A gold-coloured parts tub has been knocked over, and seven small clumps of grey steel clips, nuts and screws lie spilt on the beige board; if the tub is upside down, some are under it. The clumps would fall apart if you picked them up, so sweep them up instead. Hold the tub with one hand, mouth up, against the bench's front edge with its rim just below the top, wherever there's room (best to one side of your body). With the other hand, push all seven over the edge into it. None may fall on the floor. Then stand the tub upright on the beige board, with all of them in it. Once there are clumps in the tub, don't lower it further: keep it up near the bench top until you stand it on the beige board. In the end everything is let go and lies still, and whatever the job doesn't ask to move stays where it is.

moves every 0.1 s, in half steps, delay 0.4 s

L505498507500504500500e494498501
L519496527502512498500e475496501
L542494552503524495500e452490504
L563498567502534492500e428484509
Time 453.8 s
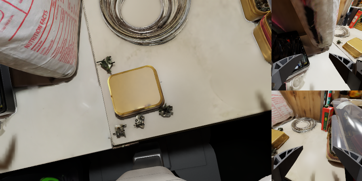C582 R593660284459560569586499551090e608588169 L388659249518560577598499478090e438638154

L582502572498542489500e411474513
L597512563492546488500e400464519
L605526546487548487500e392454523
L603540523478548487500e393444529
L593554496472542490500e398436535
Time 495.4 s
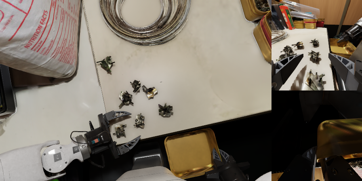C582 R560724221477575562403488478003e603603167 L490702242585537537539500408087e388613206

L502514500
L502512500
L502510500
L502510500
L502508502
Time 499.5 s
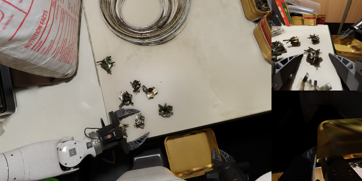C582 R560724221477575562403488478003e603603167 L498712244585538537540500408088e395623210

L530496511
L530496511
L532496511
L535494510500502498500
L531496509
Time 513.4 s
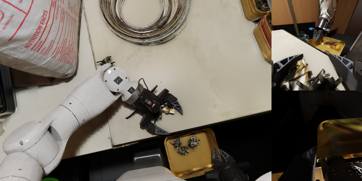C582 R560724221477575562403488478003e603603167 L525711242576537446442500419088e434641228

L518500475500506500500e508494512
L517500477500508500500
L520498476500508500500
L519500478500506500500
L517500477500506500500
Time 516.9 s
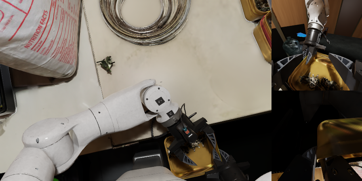C582 R560724221477575562403488478003e603603167 L547701217562537431426501433088e443641230

L516494528497476493500e479502493
L517492535497472493500e472502490
L517490545498466491500e468502487
L516484559496460489500e462500485
L509484570494454488500e459500483
L502484582496450491500e455498480
L490484592496446491500e452496477
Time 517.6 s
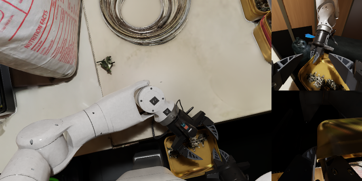C582 R560724221477575562403488478003e603603167 L551699224576533443439503421088e439641228

L475484601493442492500e450494477
L458490607493440494500e448492474
L442492612493440494500e448490474
L425494614493438496500e449488472
L408498611494436501500e447484470
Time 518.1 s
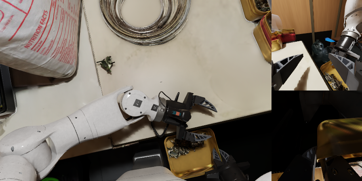C582 R560724221477575562403488478003e603603167 L553694246596523482480504402088e428641224

L391504603493436503500e447482470
L379508594491438502500e451480471
L369510583491440504500e453480471
L362510570493440505500e457478472
L358512556492444507500e459478472
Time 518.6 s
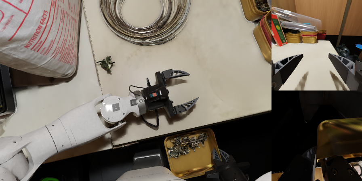C582 R560724221477575562403488478003e603603167 L535692276591521536537498407088e415638218

L362516541492448508500e463478473
L366514530492452508500e466478476
L375512517492458508500e470478477
L385510509492462508500e474480480
L401508504494468507500e479482483
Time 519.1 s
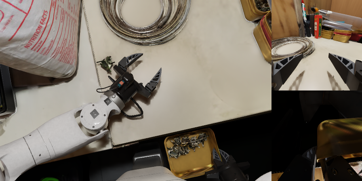C582 R560724221477575562403488478003e603603167 L500694296559528576580495440088e404632211

L422506499497476505500e485486486
L444504496497482503500e488490489
L468502497498488502500e493494494
L488502497e498498498
hold
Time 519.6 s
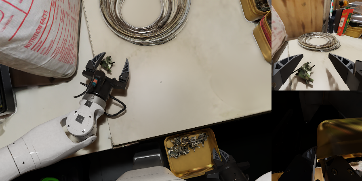C582 R560724221477575562403488478003e603603167 L470697300526536590596499472088e398628206

hold
hold
hold
L500514498
L500524500
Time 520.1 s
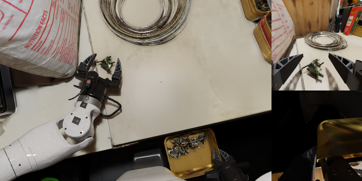C582 R560724221477575562403488478003e603603167 L465697300521537591597500477088e397627205

L502532498
L504520499
L502520498
L502526500
L502532498
L505520497
L504520499
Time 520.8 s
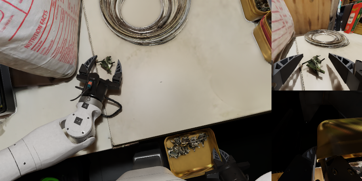C582 R560724221477575562403488478003e603603167 L465702300521537591597500478088e399629206

L504526501
L502532498
L503520497
L515510495498512502500
L530502494500524500500
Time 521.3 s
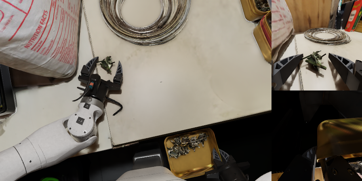C582 R560724221477575562403488478003e603603167 L465708300521537591597500478088e401631206

L523498497502524500500
L519500496500522502500
L524500495500524502500
L521498497502522500500
L519500496502522500500
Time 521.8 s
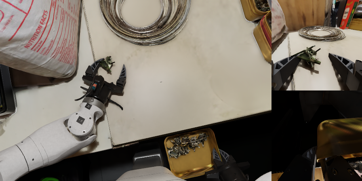C582 R560724221477575562403488478003e603603167 L470711299531537588595499467088e402632207

L524500495500526502500
L521498497500524502500
L521498498502522500500
L524500493502524500500
L526500494500524500500
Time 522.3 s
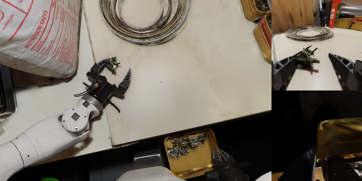C582 R560724221477575562403488478003e603603167 L476711296548537579585499448088e400629210

L528498496500524500500
L528498496502524500500
L528498494502524500500
L526498492500524500500
L528498492500524500500
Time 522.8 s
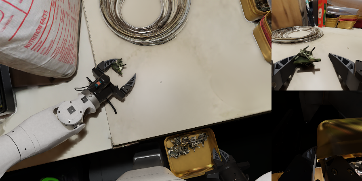C582 R560724221477575562403488478003e603603167 L483711294564537567572499431088e400628213

L528498494502522500500
L517498498502514500500
L517498496502514500500
L523500491500520500500
L529498490500522500500
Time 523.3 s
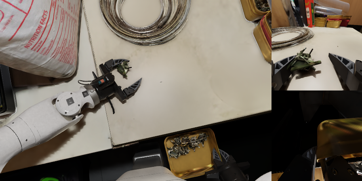C582 R560724221477575562403488478003e603603167 L490711291577537552556499417088e402627218

L519498498502514500500
L520498494502516500500
L523500487500520500500
L529498490500520500500
L522498493500516500500
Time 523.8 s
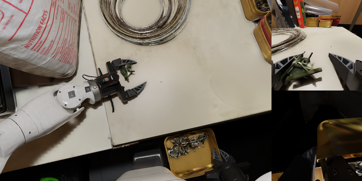C582 R560724221477575562403488478003e603603167 L495711289584537540543500410088e404627222

L523498491500516500500
L523500487502518500500
L528498486502520500500
L523498489500518500500
L521498488500516500500
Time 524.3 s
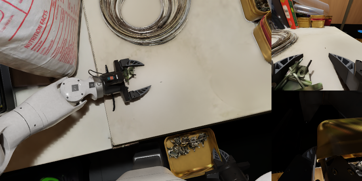C582 R560724221477575562403488478003e603603167 L500711285589537526528499404088e408628226

L522500484500514500500
L525500481500516500500
L522500482502516500500
L522498484502514500500
L523498480500514500500
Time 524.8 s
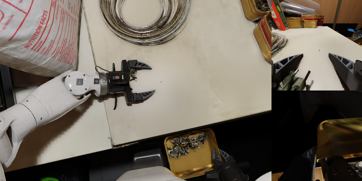C582 R560724221477575562403488478003e603603167 L506711281592537512513500401088e412628230

L523498479500514500500
L520500482500512500500
L518500482500512500500
L519500480500512500500
L521498478500514500500
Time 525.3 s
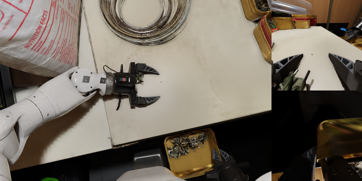C582 R560724221477575562403488478003e603603167 L511711276593537501501500400088e415629233

L521498480502512500500
L520498482502512500500
L519500480500512500500
L521500478500512500500
L519500480500512500500
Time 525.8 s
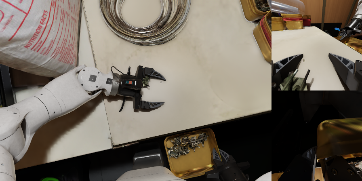C582 R560724221477575562403488478003e603603167 L516711271592537491490500401088e419629235

L517498477500512500500
L517500479500512500500
L520500476500512500500
L519498480502510500500
L517498477500510500500
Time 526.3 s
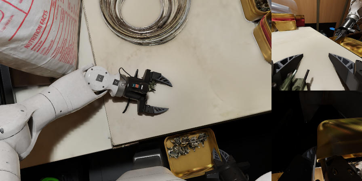C582 R560724221477575562403488478003e603603167 L520711265591537481480500402088e422630237

L517498477500512500500
L518500475500512500500
L515500479500510500500
L513500476500508500500
L514500474500510500500
